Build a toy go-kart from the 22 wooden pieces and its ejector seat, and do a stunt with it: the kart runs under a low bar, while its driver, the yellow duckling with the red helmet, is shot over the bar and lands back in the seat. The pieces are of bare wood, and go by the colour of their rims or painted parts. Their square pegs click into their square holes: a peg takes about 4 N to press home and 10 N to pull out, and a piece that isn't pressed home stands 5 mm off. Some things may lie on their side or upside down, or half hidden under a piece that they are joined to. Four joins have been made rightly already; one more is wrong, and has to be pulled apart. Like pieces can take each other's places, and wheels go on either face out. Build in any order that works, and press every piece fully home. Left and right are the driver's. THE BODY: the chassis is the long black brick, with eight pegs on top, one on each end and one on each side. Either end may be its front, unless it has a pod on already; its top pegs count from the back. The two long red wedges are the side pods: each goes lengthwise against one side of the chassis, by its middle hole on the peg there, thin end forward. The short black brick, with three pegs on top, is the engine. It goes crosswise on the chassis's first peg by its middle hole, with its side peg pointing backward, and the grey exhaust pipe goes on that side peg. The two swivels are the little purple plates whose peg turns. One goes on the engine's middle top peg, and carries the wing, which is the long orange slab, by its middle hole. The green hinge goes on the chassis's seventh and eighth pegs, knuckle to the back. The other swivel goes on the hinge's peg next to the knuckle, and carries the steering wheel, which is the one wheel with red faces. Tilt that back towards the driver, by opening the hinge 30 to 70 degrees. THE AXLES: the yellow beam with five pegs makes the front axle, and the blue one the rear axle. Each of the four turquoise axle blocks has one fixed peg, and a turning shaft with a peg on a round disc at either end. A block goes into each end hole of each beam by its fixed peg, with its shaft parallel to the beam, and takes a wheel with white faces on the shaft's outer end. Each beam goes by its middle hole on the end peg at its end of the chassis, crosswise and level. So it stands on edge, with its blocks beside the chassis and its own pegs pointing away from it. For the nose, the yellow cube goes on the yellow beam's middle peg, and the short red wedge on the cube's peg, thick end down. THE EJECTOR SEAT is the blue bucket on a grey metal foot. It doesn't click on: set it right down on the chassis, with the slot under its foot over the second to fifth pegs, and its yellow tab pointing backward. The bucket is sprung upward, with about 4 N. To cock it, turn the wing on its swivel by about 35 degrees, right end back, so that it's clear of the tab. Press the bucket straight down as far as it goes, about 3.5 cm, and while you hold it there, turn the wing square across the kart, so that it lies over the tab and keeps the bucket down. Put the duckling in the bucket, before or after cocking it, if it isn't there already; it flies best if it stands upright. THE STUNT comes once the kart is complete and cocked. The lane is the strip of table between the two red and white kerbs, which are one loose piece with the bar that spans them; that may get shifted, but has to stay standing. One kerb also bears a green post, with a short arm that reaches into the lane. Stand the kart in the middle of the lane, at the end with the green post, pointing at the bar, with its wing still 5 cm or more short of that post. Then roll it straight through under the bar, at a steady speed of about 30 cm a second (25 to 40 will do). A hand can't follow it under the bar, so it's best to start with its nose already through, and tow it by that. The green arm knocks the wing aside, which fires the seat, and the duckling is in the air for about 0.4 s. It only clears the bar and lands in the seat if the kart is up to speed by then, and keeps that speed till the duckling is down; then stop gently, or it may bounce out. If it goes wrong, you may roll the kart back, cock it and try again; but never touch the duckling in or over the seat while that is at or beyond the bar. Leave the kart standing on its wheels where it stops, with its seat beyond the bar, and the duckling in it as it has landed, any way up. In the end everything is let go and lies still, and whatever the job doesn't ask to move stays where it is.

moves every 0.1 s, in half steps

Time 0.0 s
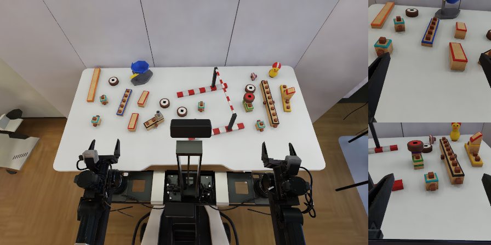C562 R585680323505501600600503495097 L417684329499506600600496501096

L512494507494508506500
L526490515487516511500
L554482542474538520500
L574478563463552527500
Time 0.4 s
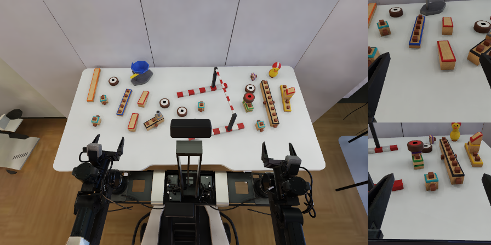C562 R585680323505501600600503495097 L424681333515515598599505484096

L597496583456568527483
L609512598452574525483
L609540610454576519471
L617560616454584515480
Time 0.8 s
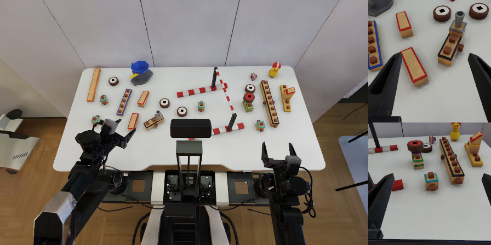C562 R585680323505501600600503495097 L439679344543534583586511451071

L615588611458582508481
L613610607461578502490
L590610584469556500495
L568604562477536500500
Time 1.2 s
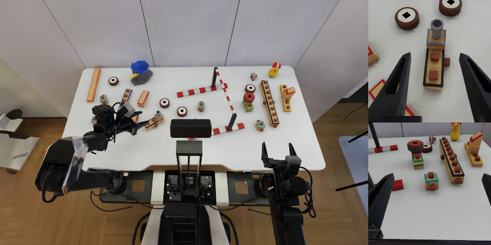C562 R585680323505501600600503495097 L455690360569547555561504421052

L541578534483518501500
L515544509489506503500
L501512498
hold
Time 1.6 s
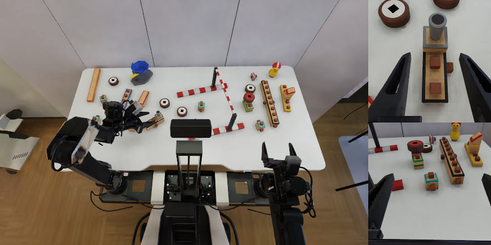C562 R585680323505501600600503495097 L459697362572550548556499417052

hold
L513508505500502500500
L522516511500504500500
L526520511
L515516506
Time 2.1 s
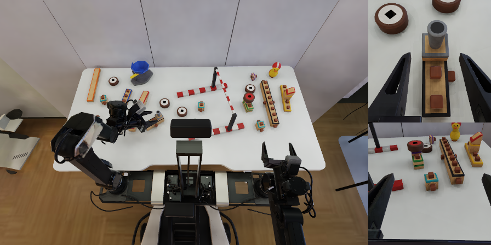C562 R585680323505501600600503495097 L462699364572550548555500416052

L511512504
L512510507
L512512507
L513512505
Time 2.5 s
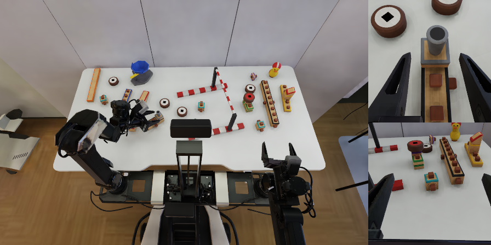C562 R585680323505501600600503495097 L464701366572550548555500416052

L511510504
L510508506
L509508508501500498500
L506504506501500498460
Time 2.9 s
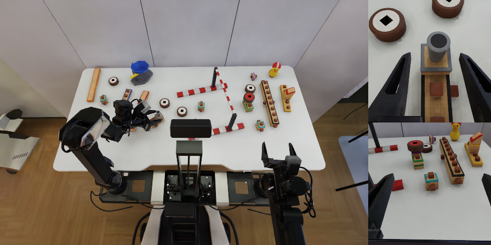C562 R585680323505501600600503495097 L466701367573549548555501416046

L502504501500500500460
L499504497497500501460
L499502497497500501470
L499502497499500502470
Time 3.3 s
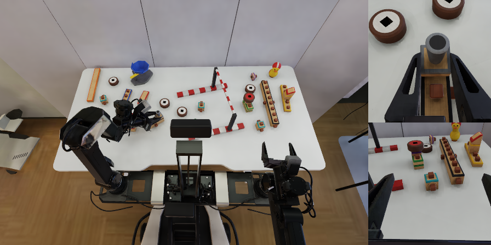C562 R585680323505501600600503495097 L467702367573549548554501416030

L499504497499500502470
L499504497
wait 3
R489488503499494490500 L498490499
R478474506498486480500 L498476499
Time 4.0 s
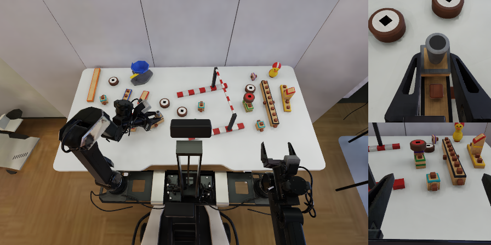C562 R584679323502501600600499498097 L466701367572551547555500416030

R457442514500472458500 L513442501495494492490
R437420520501460440500 L531406507494490487490
R429406530507452434500 L567382512491482472490
R432404536512452433500 L591378512485474459490
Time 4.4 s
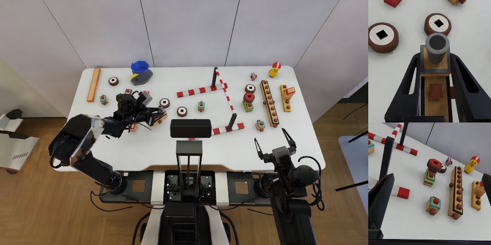C562 R571664327474503597587456525097 L473689367572549549564481426030

R426410542519446432487 L604388501480476451490
R430412547525446435487 L606390498477476449490
R435422550530446439480 L606390494475480445490
R451426559537452443486 L607388489472484441490
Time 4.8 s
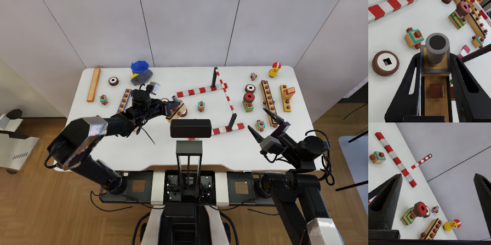C562 R557648335440505580542417537076 L492671366576535554564443448030

R450438561542448448480 L603392487470486438490
R455444564547446453486 L604394485466488436490
R457460568549450461487 L602396482463492434490
R461468570547454468493 L599394478461494433490
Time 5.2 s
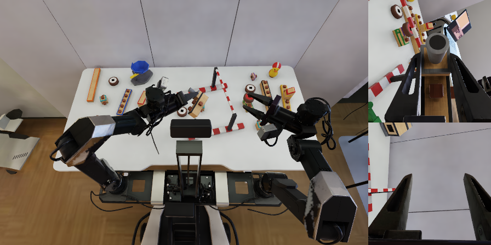C562 R547638346416505554502401511055 L510653363581517555535409477030

R459486553527472481500 L591400477462498435490
R461496537505492496500 L584406476464500439490
R473498510 L560430482475502457490
R488496500 L541450485485504470490
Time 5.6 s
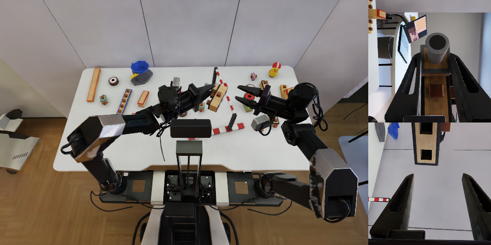C562 R542637352412506548496400505053 L524640358584503554503400501030

L518470497495500485490
L507478500502500492490
L502484501503500495490
L502484501503500495490
L502484501503500495490
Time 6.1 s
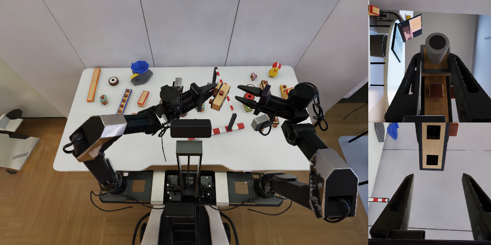C562 R542636352412505548496400504053 L525639358584502554500400503030

L502484501503500495490
L500486500
L500492500
L500494500
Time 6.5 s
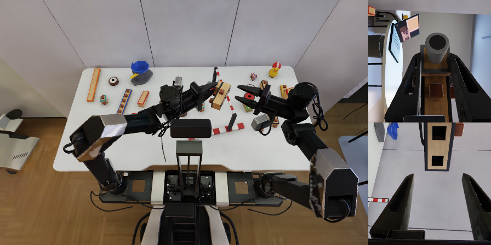C562 R542636352412505547496400504053 L525637358584500554498400502030

hold
hold
hold
hold
R486500508
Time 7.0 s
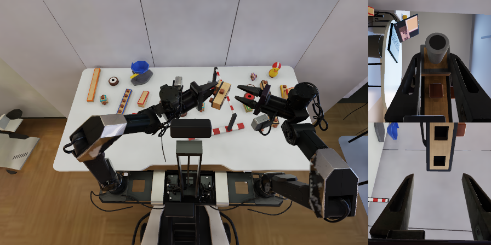C562 R541636352412505548496400504053 L525637358584499554498400502030

R476500516497498498500
R473500514
R483500509
R485500505
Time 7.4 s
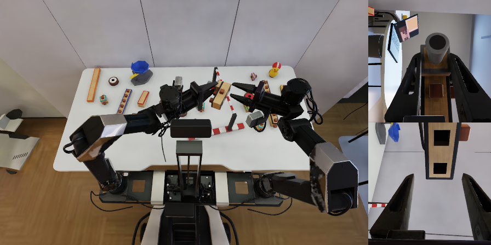C562 R537637354412507547495400506053 L525637358584499554498400502030

R487500506
R484500507
R485498505
R488498504
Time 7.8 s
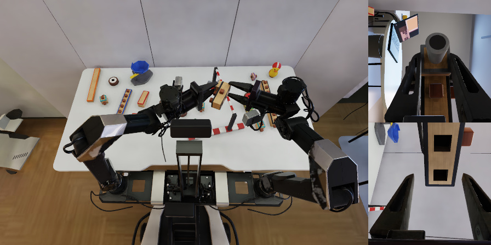C562 R535637356412507547495400506053 L525637358584499554498400502030

R490498506
R490500506
R493500503500500500460
R497500501502500501460
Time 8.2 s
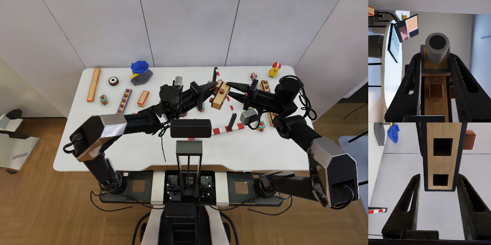C562 R533637357412507547495400506035 L525637358584499554498400502030

R500498500502500501461
R498500499500500500470
R498500499500500500470
R498500499500500500470
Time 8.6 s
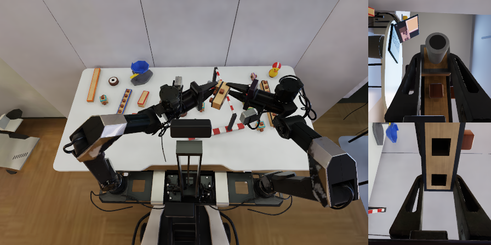C562 R533636357412507547495400506031 L525637358584499554498400502030

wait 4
R501500498 L496502507500498500490
R503498499 L490502513500494500490
L491500511
R503498499503500499490 L489500514500494500490
R504498500 L486500520500492500490
R505498499503500499490 L484500523500490500490
R505496499502500501490 L481500528500488500490
R504496498498500503490 L478500533500486500490
R505496499 L477500535500486500490
R505496496 L478502533499486502490
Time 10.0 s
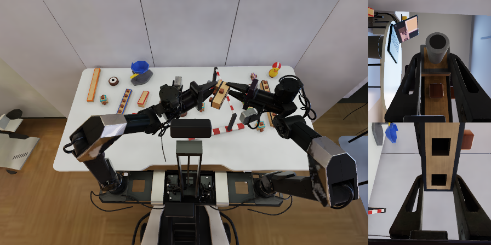C562 R533636357412506547496400506031 L525637359584499554497400502030

R505496496503500499490 L478502533499486502490
R507496497 L478502533500486500490
R507496497 L477502531500486500490
R505496496 L476502532500486500490
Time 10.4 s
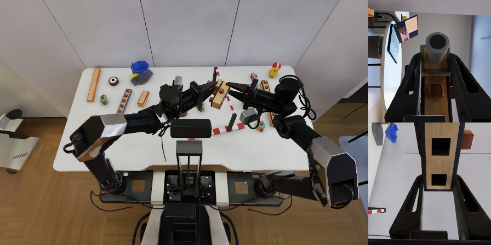C562 R533636357412506547496400506031 L525637359584499554497400502030

R505494496 L477500531500486500490
R505494496 L476500532499486502490
R505496496 L476500532499486502490
R505496496 L476500532500486500490
R505494496 L477500531500486500490
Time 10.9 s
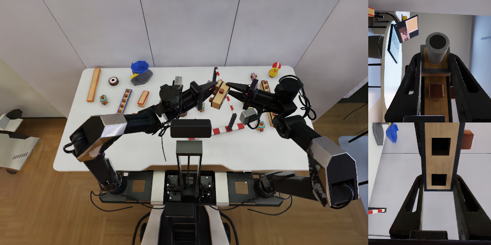C562 R533636357412507547496400506031 L525637359584499554497400502030

R505494496 L476500532500486500490
R507494497 L474500536500484500490
R507494497 L472500539500482500490
R508492498504502500490 L468500542500480500490
R508492498507502500490 L466502545499480502490
R509492496504502500490 L465502547499478502490
R511492497498504503490 L461502549499478502490
R511492497501504503490 L462502547499478502490
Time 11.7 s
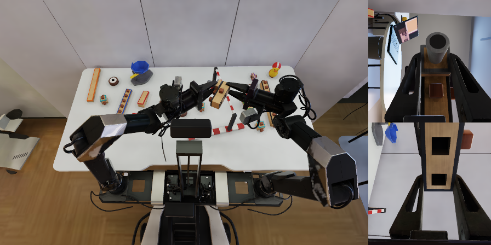C562 R533636357412506547496400506031 L525637359584499555497400503030

R511490497504502500490 L462502547499478502490
R511490497505502499490 L462500547500478500490
R505492496 L480502525500490500490
R503496502 L497504501
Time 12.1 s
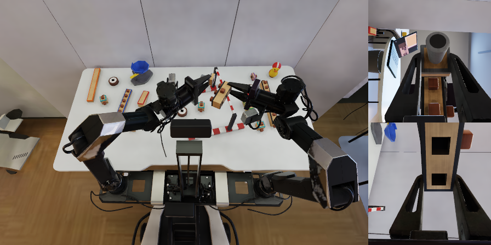C562 R534636356412506548496400505031 L520637366577499564496400503030

L499504502
hold
hold
hold
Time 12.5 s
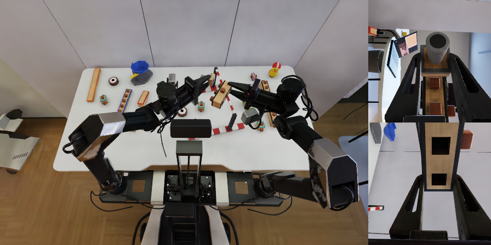C562 R534635357412506548496400505031 L520637366577499564497400503030

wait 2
R490504494492496498490 L491498495509508505490
R478510487485490498490 L485496486516516508490
R448518469466474494490 L460486474534530509490
R426528456451462489490 L445476460551542512490
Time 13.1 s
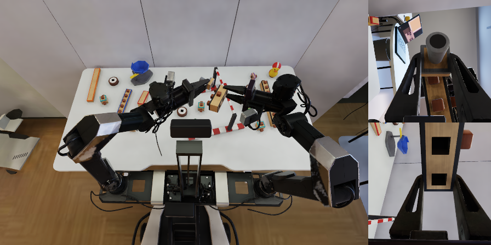C562 R531637354410513541493401515031 L519637362586497552502401490030

R411532442440454483490 L429474455561542511490
R406534435435450480490 L425474450567542509490
R408532429436452478490 L424480448569542509490
R413530427437454476490 L423482449570540507490
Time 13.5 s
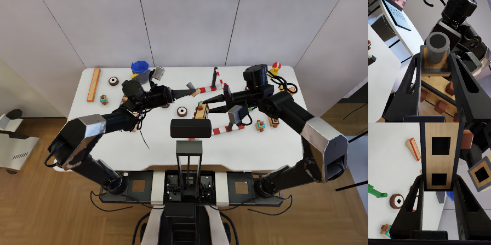C562 R512645339407536496468422553031 L504633349599489511498420441030

R436520443455466482490 L437494446563534503490
R457514463472478488490 L453506442556528501490
R479506480487490495490 L484520453531516502490
R490500489495496497490 L506524471509504501490
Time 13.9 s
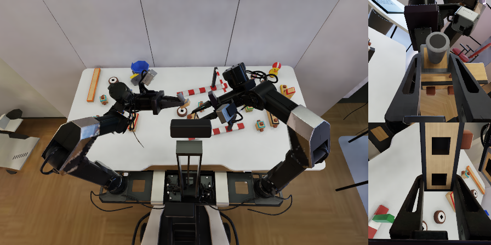C562 R505647333411540478455434560031 L497635340599490492488441420030

R498500496 L509516485
R498502496 L504506489
R497502498 L501500498
R497504498
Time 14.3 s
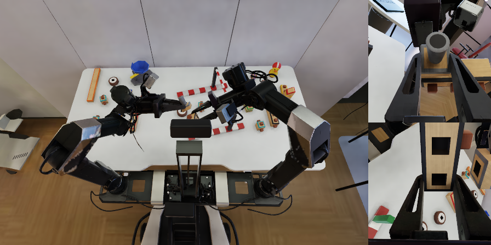C562 R505647333411540477455434560031 L498636338599490492487441420030

hold
hold
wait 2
L499492486499500502490
L499484474500500504490
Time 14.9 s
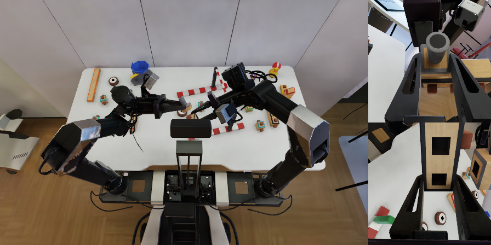C562 R505647333411540477455435560031 L499637337599491492488440421030

L498480468500502504490
L497476475
L497482482
L499486486499500502490
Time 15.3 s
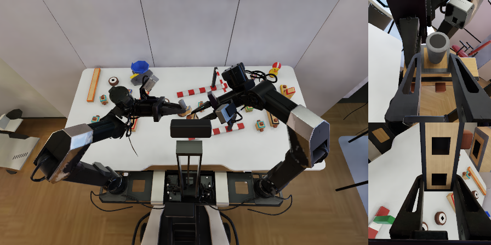C562 R505647333411540477454435560031 L498634333599493491489440421030

L498488487
L499492490
L501498491
L500502496
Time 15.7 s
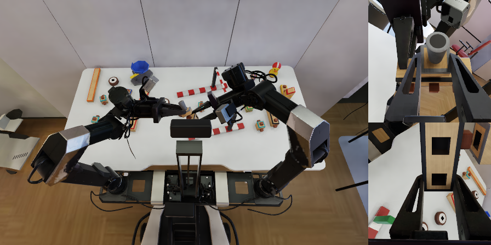C562 R505647333411540477454435560031 L498633331599493491489439421030

hold
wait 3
L501500498
L502502497
L503504495
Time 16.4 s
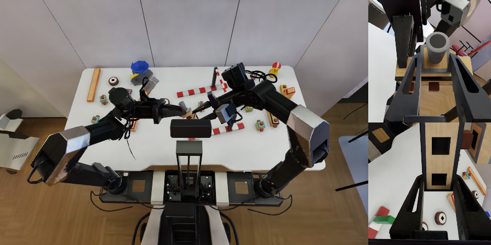C562 R505647333411540477454435560031 L499634331599493491489439421030

L503506495
L503506495
L503506495
L503504495
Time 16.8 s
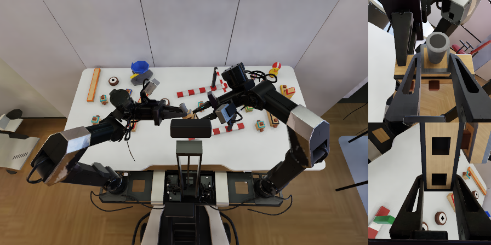C562 R505647333411540477454435560031 L499635330599493491489439421030

hold
hold
hold
R501494503501500503490 L503506495499502502490
R499492506502500504490 L505512491497502505490
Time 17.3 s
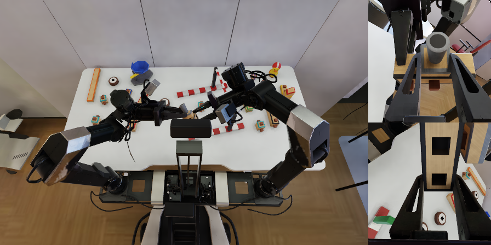C562 R505647333411540477455434560031 L499635330599493491489440421030

R500492507 L505514491497502505490
R499490509505502503490 L505518487496506507490
R498486511507502504490 L508524484494508506490
R498486511506502506490 L506522485494508506490
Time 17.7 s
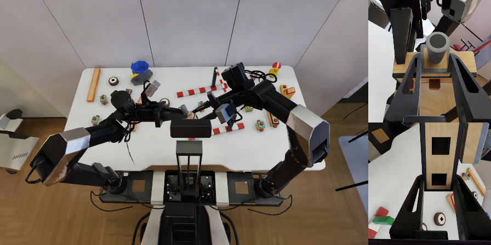C562 R504647333411540477455434560031 L500635329599494492490440421030

R500486512506502506490 L508526484495508504490
R499486513506504506490 L508530484497508505490
R501486514506504506490 L509530482497508505490
R501484514504504505490 L509528482488510509490
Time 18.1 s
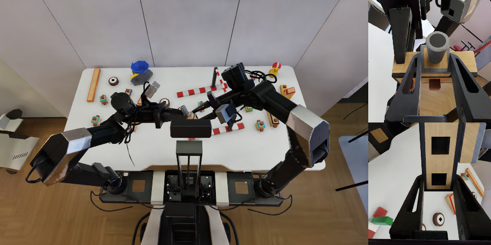C562 R504647333411539477455433559031 L500636329599493492489441420030

R499484513504504505490 L510526480480512514490
R499484513505504503490 L509526482485512517490
R499484513509502505490 L507526481492512516490
R499484513509502505490 L507530481497512510490
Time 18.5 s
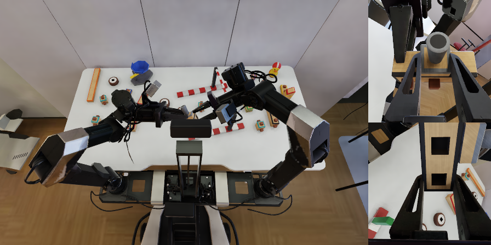C562 R505646333411540477455434560031 L500635329600496492491439421030

R499484513506502506490 L508534484498512503490
R499484513504504505490 L508530484495510504490
R499486513504504505490 L506526485490506506490
R499486513504504505490 L506526485489506507490
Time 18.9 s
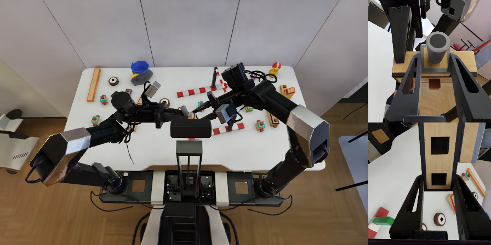C562 R505647332411540476455434560031 L500636329599494491489440420030

R499486513507504504490 L508526484490508508490
R498486515507504504490 L508526484493510508490
R499486513506502506490 L508526484493510508490
R499486513506502506490 L506526485492508509490
R499486513507504504490 L506526485492508509490
R499484513507504504490 L508526484490510508490
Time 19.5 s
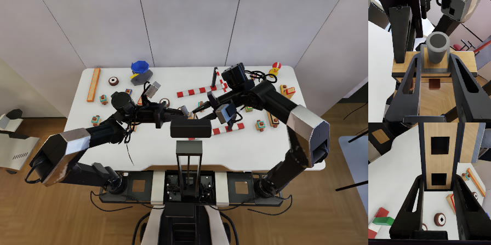C562 R505647332411540476455434560031 L500636329599494492490440420030

R499486513506502506490 L508526484490510508490
R499486513506502506490 L508526484493510508490
R500490512505502503490 L506518490494506506490
R500494507503502502490 L504512493495504504490
R501496505502502501490 L502508497498504503490
R501498503 L502506497499502502490
R501500503500500500490 L502502501
R501504498499500497490 L500496504500500500490
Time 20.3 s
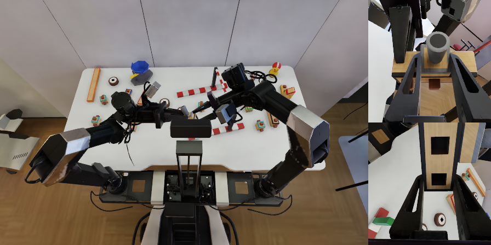C562 R505647332411540476455434560031 L500636328599494492490440421030

R502504497 L499492506502498497490
R502506497497500498490 L499492506
R503504499 L500494504
R503504499 L500494504
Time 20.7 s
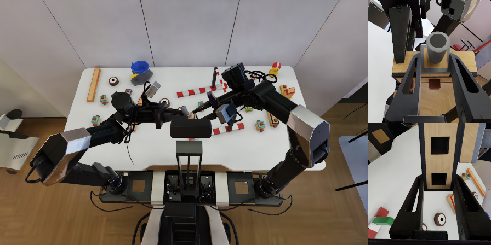C562 R505647332411540476455434560031 L500636328599494491489440420030

R503504499 L500494504
R503504499 L500494504
R503504499 L500494504
R500504500 L500494504
L499494506
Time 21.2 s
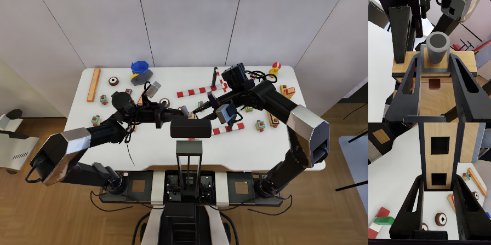C562 R505647332411540476454435561031 L500636329599494491489440421030

L500494504
L500494504
L498494503
L499496502
R500500500 L500500500
